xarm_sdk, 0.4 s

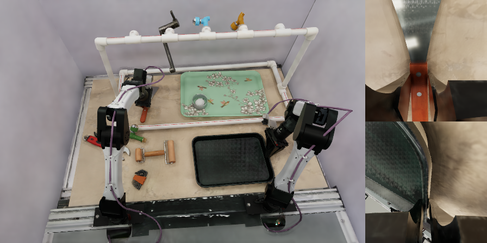R 210 -354 23, -26 53 -80, 2 -83 -56, 7. L 529 206 22, 43 -7 -90, -19 -98 -1, 22. Camera -155 42 971, 51 -2 -86, -7 -100 -2
right.set_servo_cartesian([210.2, -353.7, 22.7, -145.3, 11.9, 9.2])
right.set_gripper_position(70)
left.set_servo_cartesian([529.2, 205.7, 21.9, -179.2, -26.1, -11.5])
left.set_gripper_position(210)

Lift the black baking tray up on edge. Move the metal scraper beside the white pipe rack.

right.set_servo_cartesian([212.4, -349.6, 24.6, -144.1, 11.2, 9.0])
right.set_gripper_position(0)
left.set_servo_cartesian([530.1, 203.6, 23.8, -179.7, -26.3, -11.3])
left.set_gripper_position(849)
